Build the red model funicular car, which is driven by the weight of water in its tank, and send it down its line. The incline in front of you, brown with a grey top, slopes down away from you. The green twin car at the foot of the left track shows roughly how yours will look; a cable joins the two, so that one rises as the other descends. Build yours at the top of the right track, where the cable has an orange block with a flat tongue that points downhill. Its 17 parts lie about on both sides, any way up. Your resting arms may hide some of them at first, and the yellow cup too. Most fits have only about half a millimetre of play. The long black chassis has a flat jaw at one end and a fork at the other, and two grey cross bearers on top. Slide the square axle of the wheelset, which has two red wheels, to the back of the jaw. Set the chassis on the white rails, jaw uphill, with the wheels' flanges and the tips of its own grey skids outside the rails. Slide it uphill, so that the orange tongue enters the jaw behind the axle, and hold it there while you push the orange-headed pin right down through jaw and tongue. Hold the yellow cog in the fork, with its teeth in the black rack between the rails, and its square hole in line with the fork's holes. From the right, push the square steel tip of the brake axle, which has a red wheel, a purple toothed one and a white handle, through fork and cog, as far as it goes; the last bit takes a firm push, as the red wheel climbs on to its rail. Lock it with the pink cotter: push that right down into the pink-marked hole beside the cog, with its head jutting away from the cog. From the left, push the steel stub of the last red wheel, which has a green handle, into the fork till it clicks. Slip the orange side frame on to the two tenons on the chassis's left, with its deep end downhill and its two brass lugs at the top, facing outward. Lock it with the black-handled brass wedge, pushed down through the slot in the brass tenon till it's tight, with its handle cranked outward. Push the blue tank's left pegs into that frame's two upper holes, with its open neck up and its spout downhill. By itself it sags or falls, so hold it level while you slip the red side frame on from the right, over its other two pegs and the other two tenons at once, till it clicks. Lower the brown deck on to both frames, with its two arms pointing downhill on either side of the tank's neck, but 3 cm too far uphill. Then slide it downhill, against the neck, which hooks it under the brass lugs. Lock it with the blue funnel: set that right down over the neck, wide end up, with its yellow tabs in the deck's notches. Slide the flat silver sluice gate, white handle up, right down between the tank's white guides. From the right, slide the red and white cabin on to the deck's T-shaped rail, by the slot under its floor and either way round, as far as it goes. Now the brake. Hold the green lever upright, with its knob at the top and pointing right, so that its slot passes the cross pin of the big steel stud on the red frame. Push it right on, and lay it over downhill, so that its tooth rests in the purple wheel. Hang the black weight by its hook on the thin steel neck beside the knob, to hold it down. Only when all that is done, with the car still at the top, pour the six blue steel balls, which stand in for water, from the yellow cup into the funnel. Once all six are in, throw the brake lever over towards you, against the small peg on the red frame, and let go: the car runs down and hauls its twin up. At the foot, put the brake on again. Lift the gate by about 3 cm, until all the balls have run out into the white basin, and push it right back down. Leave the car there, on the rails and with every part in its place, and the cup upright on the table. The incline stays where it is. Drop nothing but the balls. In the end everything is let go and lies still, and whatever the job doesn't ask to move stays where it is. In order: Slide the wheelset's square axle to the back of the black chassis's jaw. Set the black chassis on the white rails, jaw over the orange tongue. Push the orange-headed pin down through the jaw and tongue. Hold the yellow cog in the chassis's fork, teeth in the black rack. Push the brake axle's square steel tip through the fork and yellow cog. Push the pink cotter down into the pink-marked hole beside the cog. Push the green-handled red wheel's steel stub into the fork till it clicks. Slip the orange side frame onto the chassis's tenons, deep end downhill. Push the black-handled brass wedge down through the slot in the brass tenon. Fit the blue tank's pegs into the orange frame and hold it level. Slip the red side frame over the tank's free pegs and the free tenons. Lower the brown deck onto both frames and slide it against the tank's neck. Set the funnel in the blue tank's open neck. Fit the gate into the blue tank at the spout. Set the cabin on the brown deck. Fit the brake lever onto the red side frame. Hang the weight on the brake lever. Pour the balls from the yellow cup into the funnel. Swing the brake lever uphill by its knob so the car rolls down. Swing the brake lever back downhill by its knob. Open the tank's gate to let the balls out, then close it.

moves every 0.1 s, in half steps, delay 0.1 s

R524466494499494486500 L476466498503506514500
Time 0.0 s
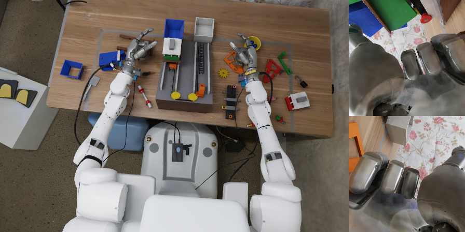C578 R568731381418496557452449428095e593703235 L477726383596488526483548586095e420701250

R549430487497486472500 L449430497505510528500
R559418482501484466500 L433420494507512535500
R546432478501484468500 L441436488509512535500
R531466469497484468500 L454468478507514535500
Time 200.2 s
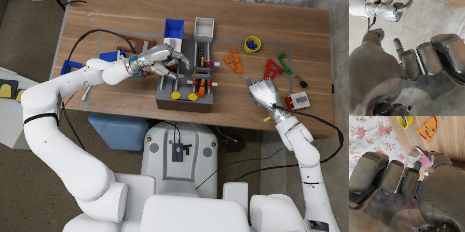C578 R578718323514579559527555421018e610685180 L509686325582538456555469577023e402652283

R450466501518500498490 L491492493483492490505
R434456500520498498490 L489492489481490488500
R456474498512498501490 L493498493487494493500e486516477
R456472500512500501490 L495498492487494491500e486518477
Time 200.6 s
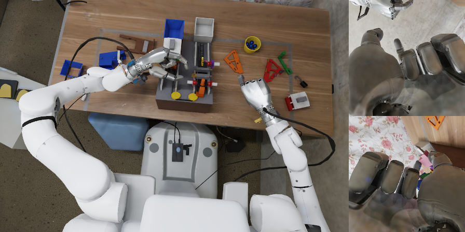C578 R569711323515572568528563428018e606687178 L507684324586527457549474583027e400654280

R452466503516502499490 L493492493483492488500
R432456500520498500490 L491492491479490486500
R454472500512498503490 L493500493487494493500
R456472500512498503490 L493500493487494493500
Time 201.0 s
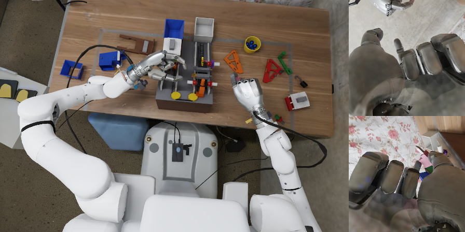C578 R560705324516564575529570435018e602690177 L506682323590516459543479588027e398656276

R450462503518500498490 L493494493483492490500
R434454502520500500490e464528501 L491492491479490486500
R454472500512498501490e472520501 L495498490487494491500
R454470500512498501490 L495498492487494491500
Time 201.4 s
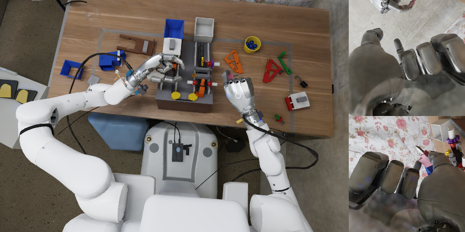C578 R551698324517555582530576443018e598694177 L505681322593505463537485592027e396657274

R450462503518500498490 L493494495483492490500
R434452502520498502490 L493494491479490488500
R456472500512498503490 L495498492487494493500e490512479
R456470500512498501490 L495498492487494491500e490512479
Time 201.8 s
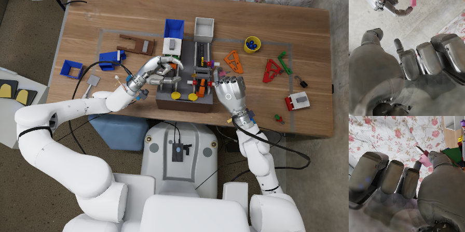C578 R542691325518545587531582451018e592698179 L504679321595495468532492594027e394658271

R448462503516500499490 L492494497483490488500
R434454502520500500490 L493494493479490486500
R456470500512498503490 L495498492487494491500
R456474500512498503490 L497498492487494493500
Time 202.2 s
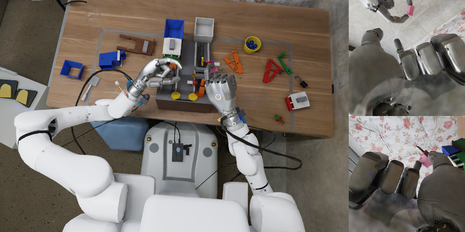C578 R532683325518534592532586461018e587702182 L503677320595484474526500597027e393660268

R450464505518500498490 L495494494483492490500
R434456504520498500490 L493492493481492486500
R456472502512498501490 L495498494487496491500
R456472502512498501490 L496498496487494491505
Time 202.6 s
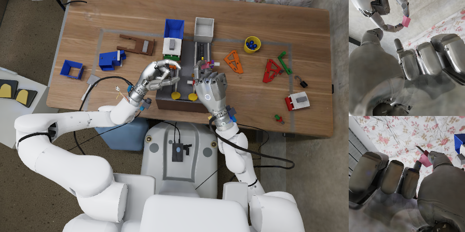C578 R524677326519524595534589471018e582705185 L502676319595476480522507597027e392661266

R448462503516500499490 L494494497483492490505
R440458502518498500490 L495494494481492488500
R456472500512498501490e485512528 L497498494487494491500
R480490500e498506516 L498496496481492488500e494516478
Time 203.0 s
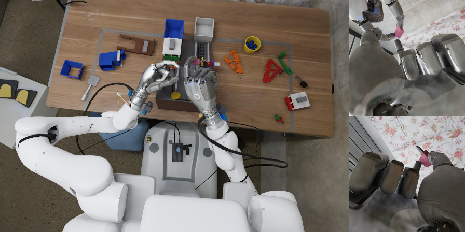C578 R515669327519513597534592481018e577709190 L501674319594467489517516597031e392663264

R492498501 L498492498474488482500e495522472
L498490498470486479500
L500494502470486479500
L511502509479492486500
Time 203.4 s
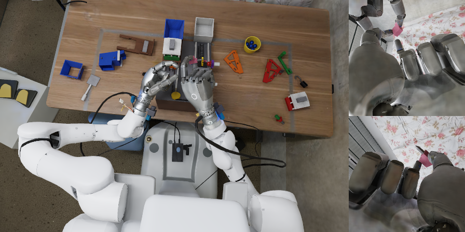C578 R514669327518513597535592481018e577709192 L500673320590456503512530595031e392666262

L518508516489496491500e512530495
L516510521494498497500e511530491
L509510515496498496500
L507510511496498498500
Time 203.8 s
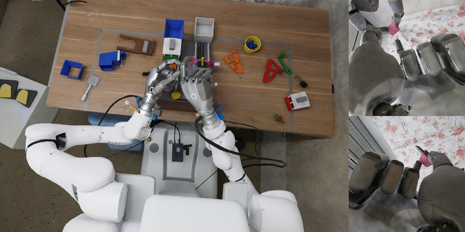C578 R514669327518513597535592481018e577709192 L503673323587451509511537592031e394671261

L507508511496498498500
L507508513
L509506513498498498500e507522487
L507506511e504524484
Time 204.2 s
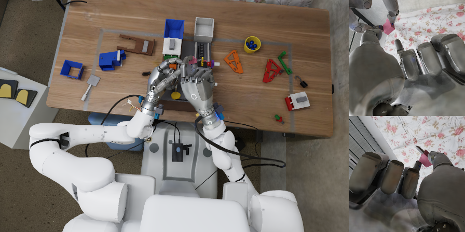C578 R514669327518513597535592481018e577709192 L504675326586450511510538592031e396673262

L502506504
L500506502
hold
hold
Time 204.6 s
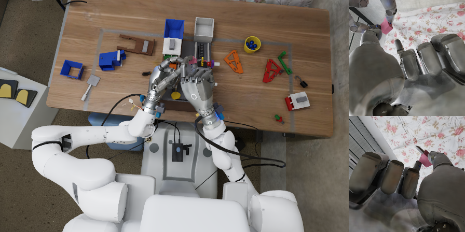C578 R514669327518513597535592481018e577709192 L505675327586450512510538592031e396675260

L514494503496500500500
L527486506494502501500
L526480504
L518482504e504510496
L515488505498500500500e503512490
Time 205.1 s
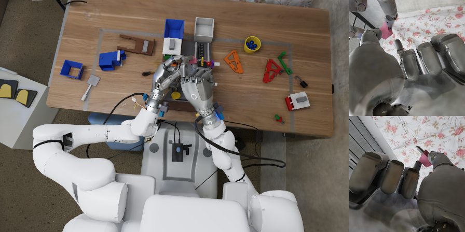C578 R514669327518513597535592481018e577709192 L509673328586450512511541591031e397675261

L512492503
L510494499
L508494501
L510494501
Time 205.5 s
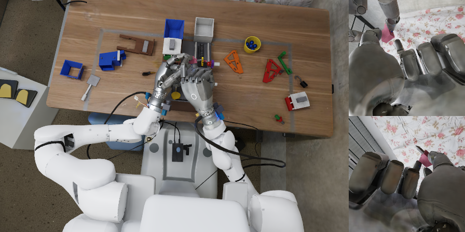C578 R514669327518513597535592481018e577709192 L511672328586451513511542590031e398677261

L508496501e501510490
L504496502e499510488
hold
hold
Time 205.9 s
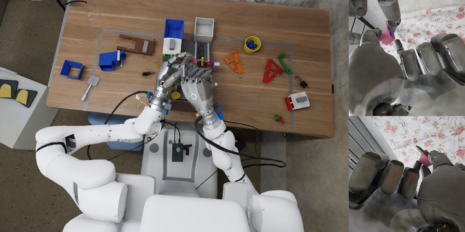C578 R514669327518513597535592481018e577709192 L512671329586451513511541590031e398678260

hold
hold
L500500498498502500468
L500500498498500500468
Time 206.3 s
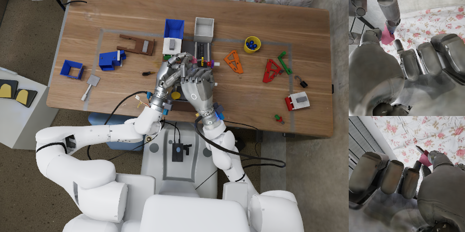C578 R514669327518513597535592481018e577709192 L512671328586450513511542590020e398678260

L498500500500500500494
L500500500500500500494
L500500500500500500494
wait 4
R502500500500500500519
R502500500500500500519
